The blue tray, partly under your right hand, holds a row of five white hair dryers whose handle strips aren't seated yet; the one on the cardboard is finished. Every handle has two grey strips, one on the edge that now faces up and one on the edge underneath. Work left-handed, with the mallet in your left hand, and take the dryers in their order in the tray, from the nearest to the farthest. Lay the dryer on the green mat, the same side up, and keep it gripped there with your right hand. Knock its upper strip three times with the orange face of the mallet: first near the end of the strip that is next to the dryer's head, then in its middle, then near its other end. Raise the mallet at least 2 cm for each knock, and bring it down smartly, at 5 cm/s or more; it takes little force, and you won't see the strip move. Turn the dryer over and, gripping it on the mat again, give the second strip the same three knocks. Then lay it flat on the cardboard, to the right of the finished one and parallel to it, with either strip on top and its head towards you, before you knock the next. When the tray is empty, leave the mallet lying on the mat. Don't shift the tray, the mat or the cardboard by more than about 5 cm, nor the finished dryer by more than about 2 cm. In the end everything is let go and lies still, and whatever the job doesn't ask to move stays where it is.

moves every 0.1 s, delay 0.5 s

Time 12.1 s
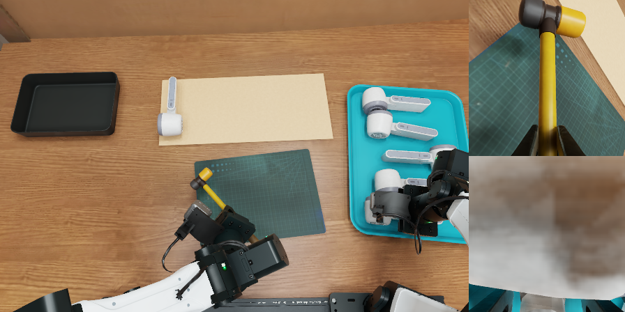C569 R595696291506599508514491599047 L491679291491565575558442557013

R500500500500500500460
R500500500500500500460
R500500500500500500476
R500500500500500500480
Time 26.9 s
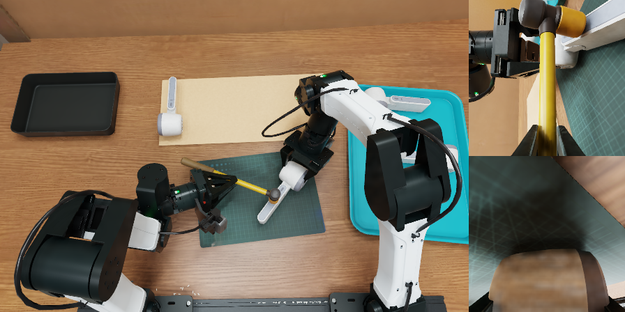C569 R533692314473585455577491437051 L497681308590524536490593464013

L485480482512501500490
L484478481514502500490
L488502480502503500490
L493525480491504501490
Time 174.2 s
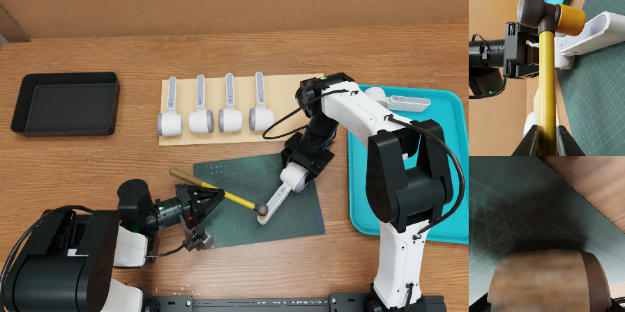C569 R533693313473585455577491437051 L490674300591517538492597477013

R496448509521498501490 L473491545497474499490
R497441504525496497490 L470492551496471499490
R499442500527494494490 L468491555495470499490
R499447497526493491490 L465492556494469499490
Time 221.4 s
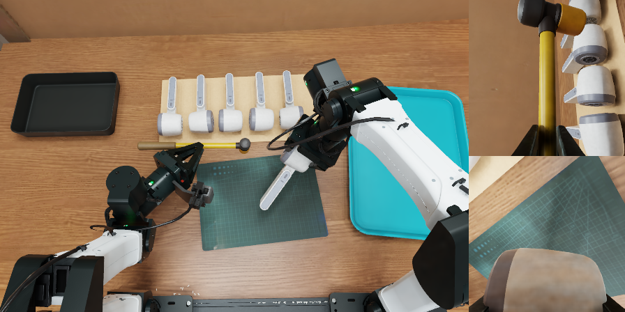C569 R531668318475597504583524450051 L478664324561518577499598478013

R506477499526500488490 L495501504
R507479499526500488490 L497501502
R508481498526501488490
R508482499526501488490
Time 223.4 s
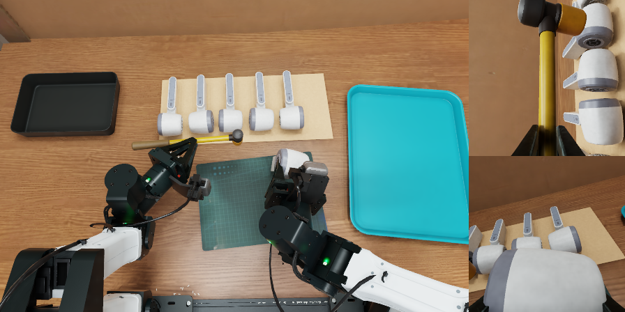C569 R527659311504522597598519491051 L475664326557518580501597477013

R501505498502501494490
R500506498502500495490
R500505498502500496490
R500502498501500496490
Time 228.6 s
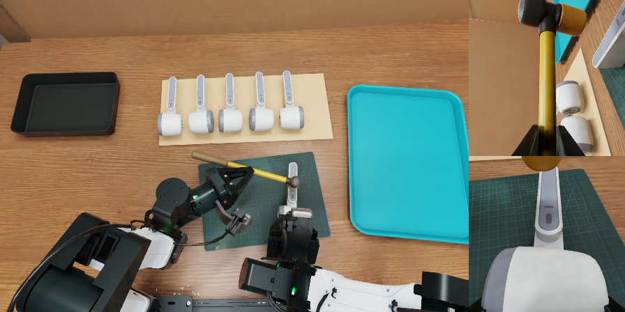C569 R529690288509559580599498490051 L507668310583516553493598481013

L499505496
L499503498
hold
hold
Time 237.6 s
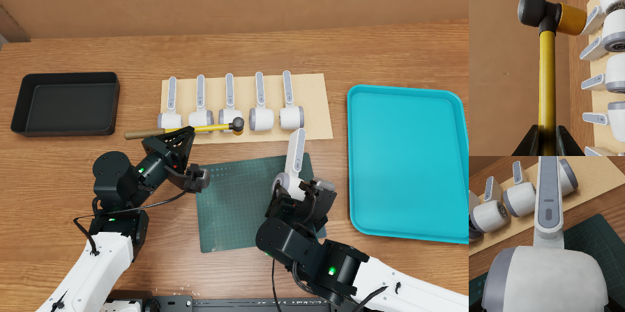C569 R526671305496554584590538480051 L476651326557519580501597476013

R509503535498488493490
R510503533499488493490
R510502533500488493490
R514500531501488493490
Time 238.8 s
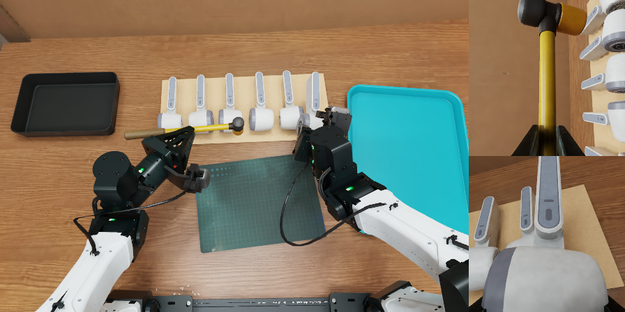C569 R544672341496553584598519492051 L476651326557519580501597476013

R499528515494492497490
R497521509495494499490
R497518507496495500490
R498515506497496501490
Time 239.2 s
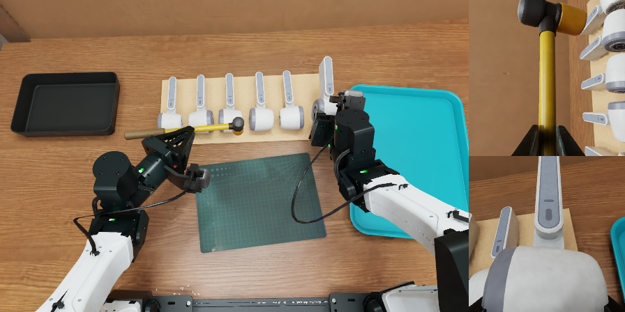C569 R552673350496551586599512497051 L476651326557519580501597476013

R498517506496497501490
R498517504495497501490
R498509504497497501490
R499508502498497501490
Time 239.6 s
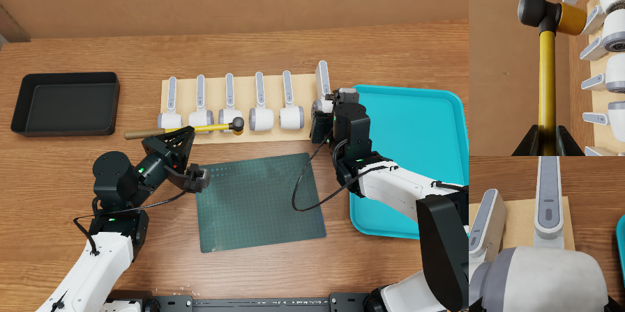C569 R553682353496557582600508500051 L476651326557519580501597476013

R499509501497497501490
R499512500497497501490
R499511501497497501490
R499510500497497501490
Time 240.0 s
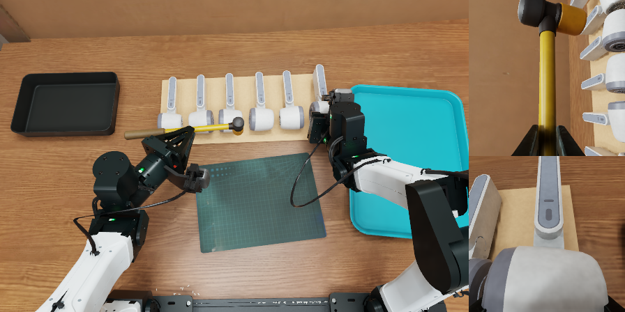C569 R552687355496560580600507500051 L476651326557519580501597476013

R499509501497497501490
R499506501498497502490
R499504501498497502490
R500503500498497502490
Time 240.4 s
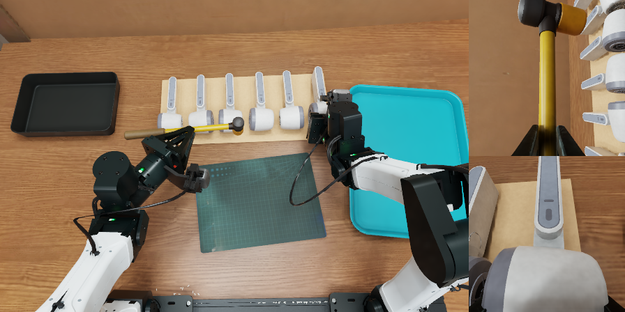C569 R552690355496562579600506500051 L476651326557519580501597476013

R499503500499497502490
R499503499499497502490
R499504498498497502490
R499503499
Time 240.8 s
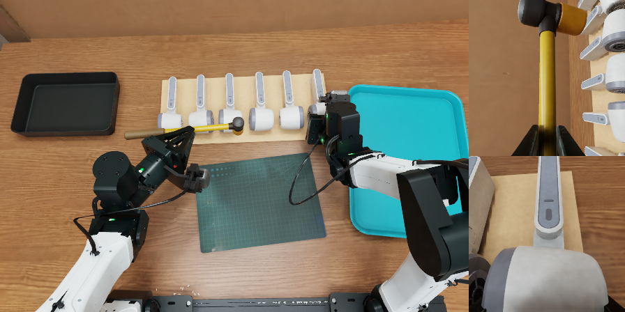C569 R552691355496563578600506500051 L476651326557519580501597476013

R499502499
R499502499
R499502499
R499502499
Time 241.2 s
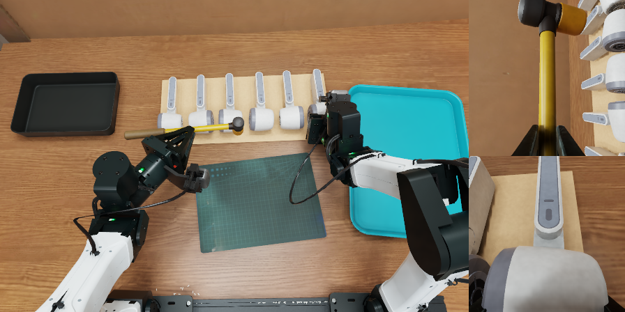C569 R552691355495563578600507501051 L476651326557519580501597476013

R499502499
R499502499
R499502499500500500515
R499501499500500500515
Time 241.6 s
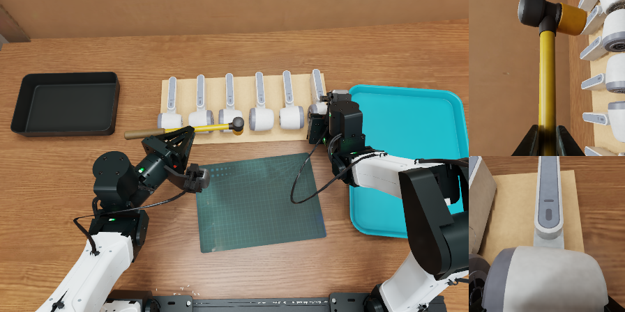C569 R552691355494563577600508502051 L476651326557519580501597476013

R499501499500500499511
R501500499
hold
hold
R501493501502501500500 L504503499496501497490
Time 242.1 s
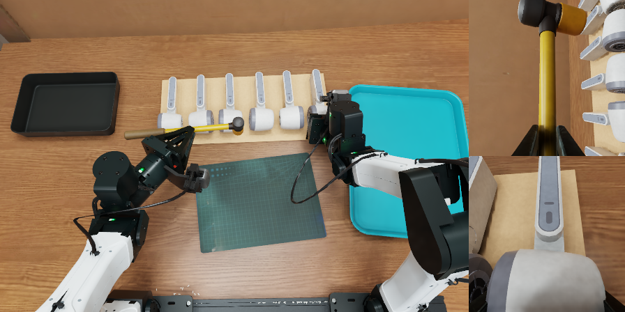C569 R552692355493563577600509503064 L476651326557519580501597476013

R500486502503501501500 L508507498492501494490
R500473503506501501500 L514512497486502490490
R500460504510501502500 L519516495481503488490
R501448504512501502500 L520518494478502487490
R502447501512501503500 L521517494477502486490
R507455494509501502500 L521516493477501486490
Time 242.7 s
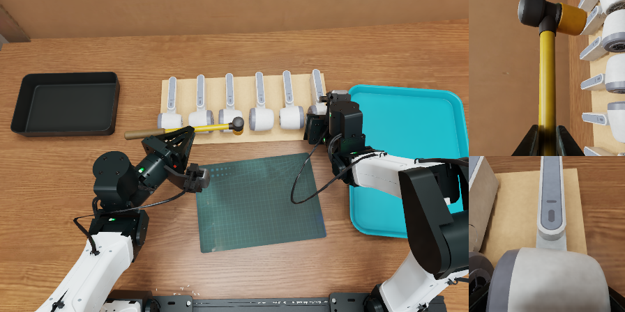C569 R552692355493563577600508503065 L476651326557520580503596474013

R512463487507501501500 L521517493476500486490
R519472480504501501500 L521516491475500487490
R526477476 L521515490475499487490
R528479474 L520512489475499488490
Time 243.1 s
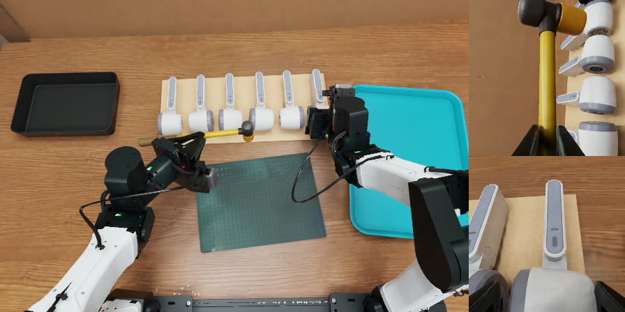C569 R552680357491556583599510504065 L482657325562529573513588454013

R527480474 L520511488475499488490
R525480474 L520509487474498489490
R524482474 L521507486474498490490
R517486479501497500500 L520504485474497491490
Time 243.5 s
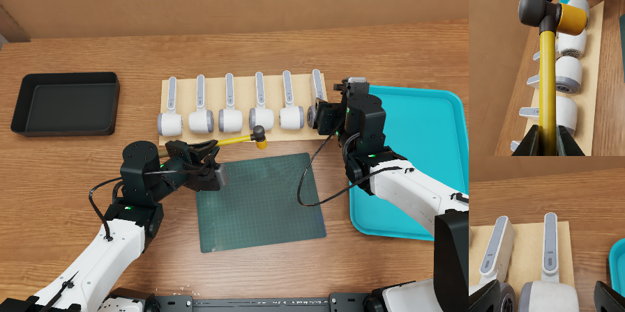C569 R557670353493551586599511502065 L489663322567538564523571434013

R511489484501497500500 L520501485475497491490
R504496488500497500500 L519503484474496492490
R501500491 L519505483474496493490
R500501493 L518510481473496494490
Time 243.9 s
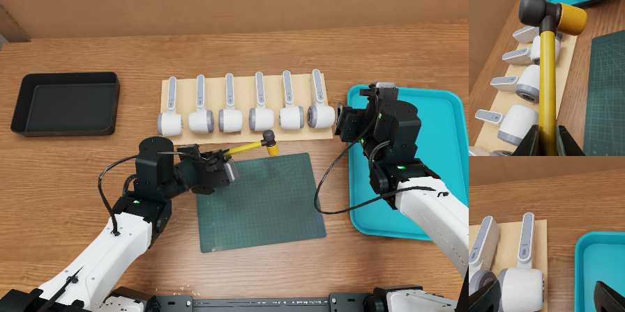C569 R567663346494551586599511501065 L495666318570547553530548418013

R500502493 L517514480473495494490
R501502493 L516520480474495495490
R501502493 L516525478474495496490
R501501495 L515531478474495498490
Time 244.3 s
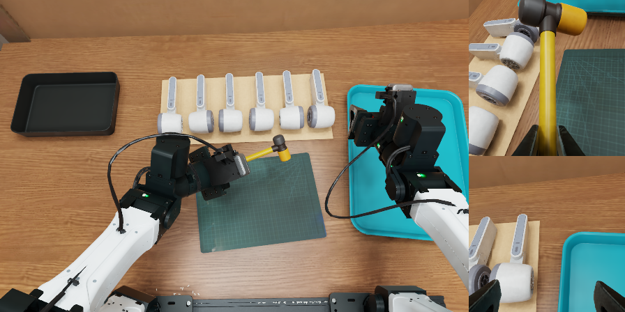C569 R569660343492550586599510503065 L501667314572555542536522409013

R500500498 L513535477474495499490
L508526483481496500490
L504525486485497501490
L503524489488499501490
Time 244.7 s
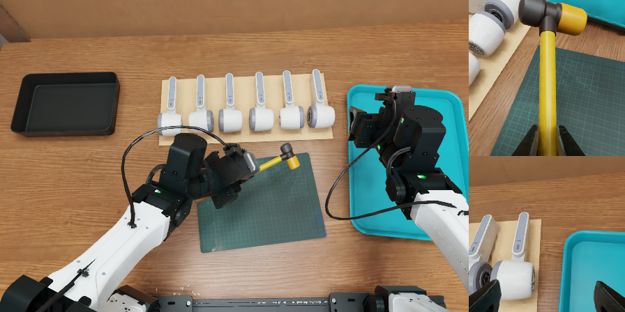C569 R569661342492550586599511503065 L506673308573561531541497409013

L502526489488500502490
L502521489490500501490
L503515492493501501490
L503512493494502501490
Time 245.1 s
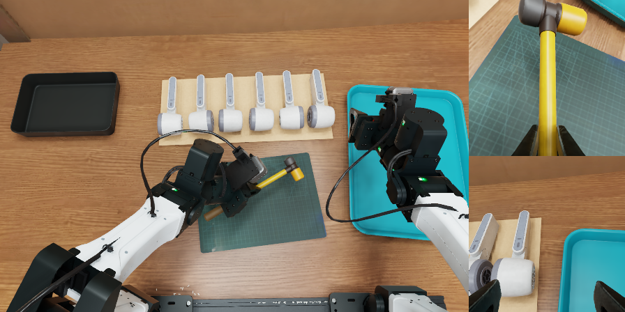C569 R569661342492550586599511503065 L510681304571567521546479414013

L502512493494502501490
L502511494495502501490
L501510493495502501490
L501510493495502501490
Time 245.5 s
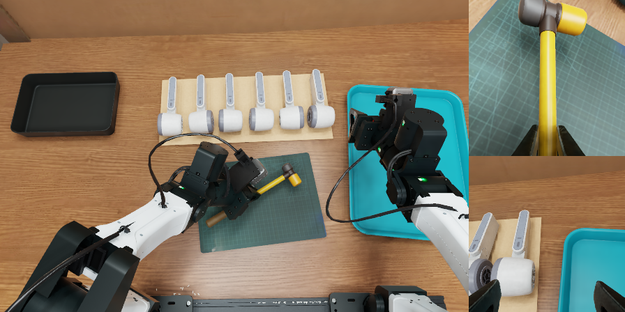C569 R569661342492550586599511503065 L510689303569571516549471418013

L501510494496502501490
L501508493496502500490
L501505493497502500490
L502502494498502499490
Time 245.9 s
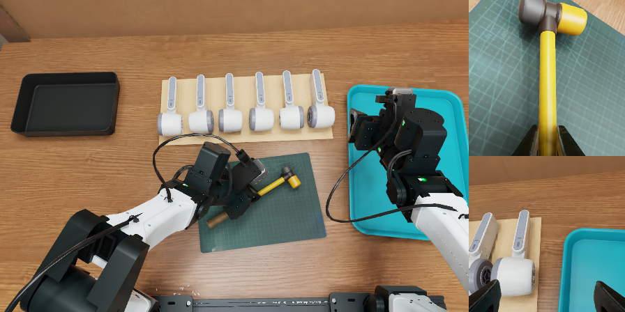C569 R569661342492550586599511503065 L510692303568572513550469419013

L502501494498503499490
L502502494498503499490
L502501494499503499490
L501502493498502499490
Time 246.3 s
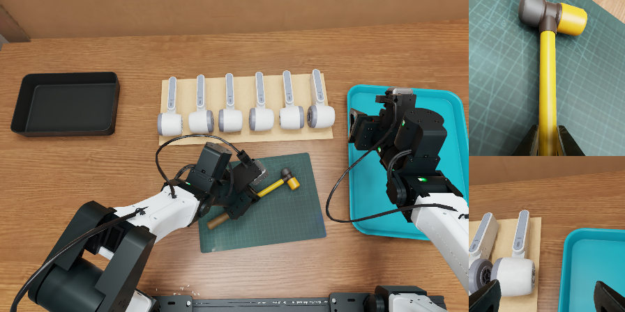C569 R569661342492550586599511503065 L510694303567574512550467420013

L501501494
L501501494
L500501495
L500502496
L499502496
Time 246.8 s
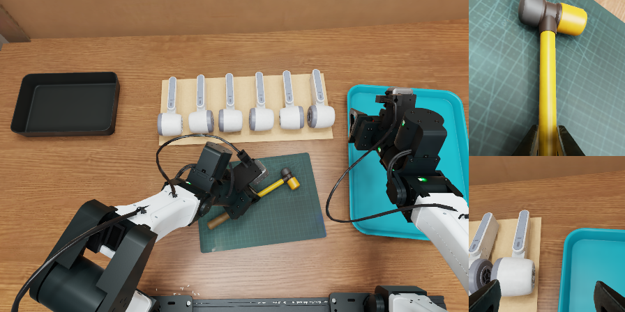C569 R569661342492550586599511503065 L510694303567573512550467420013

L499502497
L498502498
L498502498
L498502498
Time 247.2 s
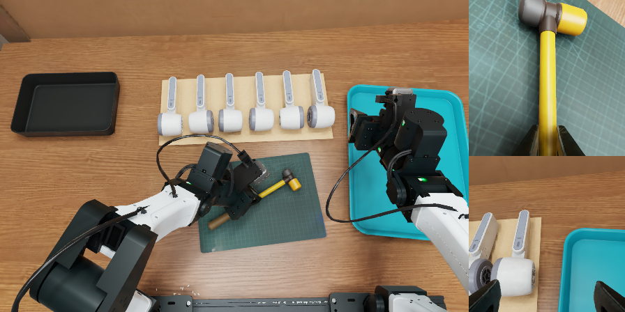C569 R569661342492550586599511503065 L511694302568573510549466420013

L499502498
L499502498
L499502498
L499502499
L499501499
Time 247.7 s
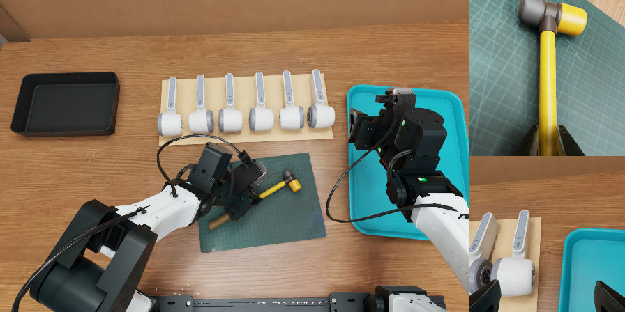C569 R569661342492550586599511503065 L511694301568573510548466419013

hold
hold
L499501500500500501514
L499500500500500500511
L500500500500500500508
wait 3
L499493501503500500500
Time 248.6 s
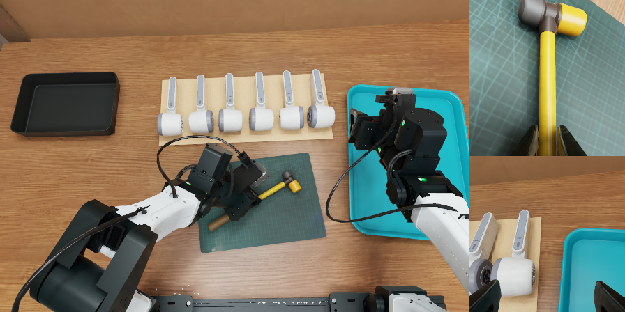C569 R569661342492550586599511503065 L511694301568573509548465419024

L499484501505500498500
L498470501508500497500
L498459502510500496500
L496455502508500496500
L493456501506500498500
L493455503504500498500
L494447510506499497500
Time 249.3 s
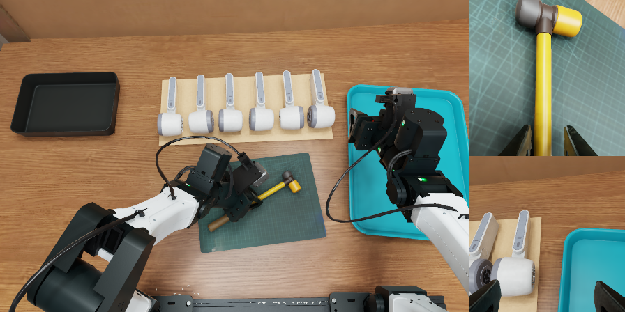C569 R569661342492550586599511503065 L510691301569572511547467419023

L497446515508499496524
L498450514508500496524
L500465512507500497512
L501476511506500497500
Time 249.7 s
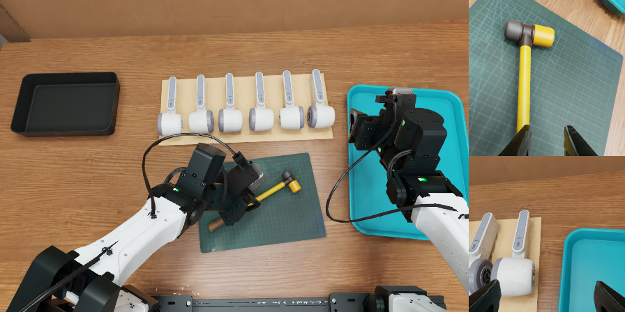C569 R569661342492550586599511503065 L507681297569572511547467418023

L501482510505500498500
L501484509504499498500
L501483510505499498500
L501484510505499498500
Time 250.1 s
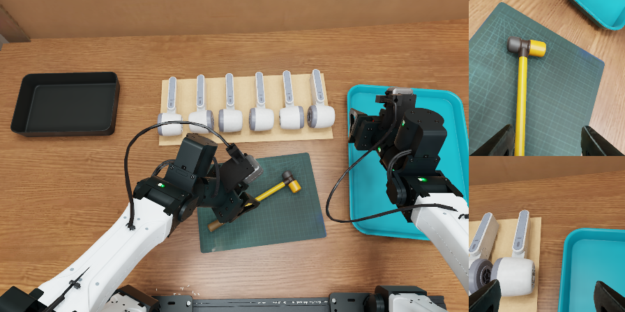C569 R569661342492550586599511503065 L506669298570570513546469417047

L501486508504499498500
L500492505
L500497502
hold
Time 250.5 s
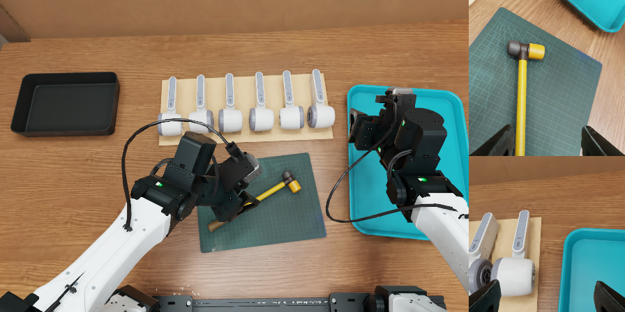C569 R569661342492550586599511503065 L506669298570570513546469417047

hold
hold
hold
hold
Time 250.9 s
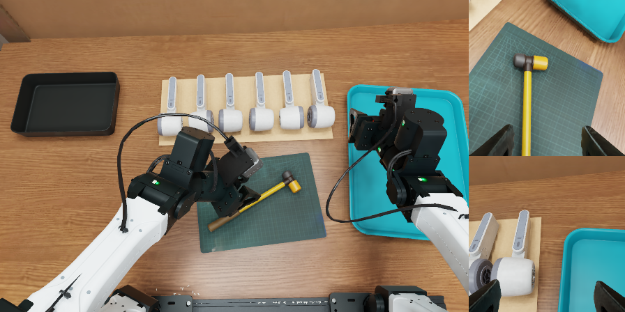C569 R569661342492550586599511503065 L506665300571568516546471416047

hold
hold
hold
hold
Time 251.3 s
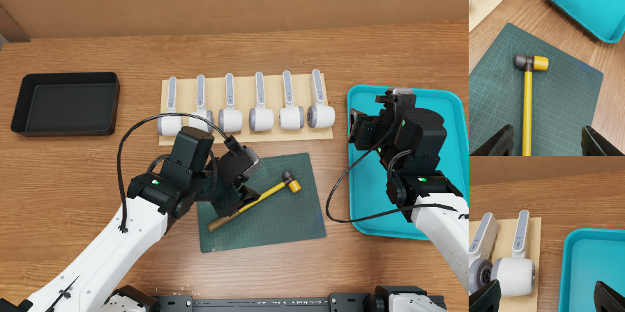C569 R569661342492550586599511503065 L506665300571568516546471416047

hold
hold
hold
hold
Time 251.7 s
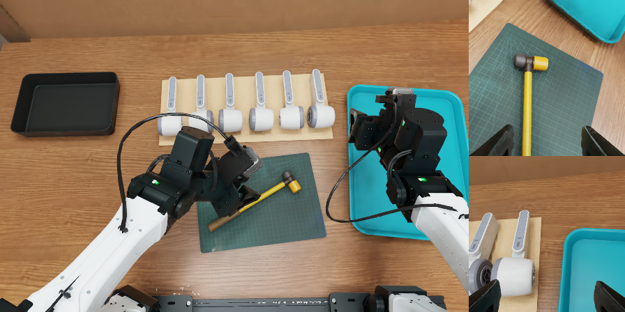C569 R569661342492550586599511503065 L506665300571568516546471416047

done
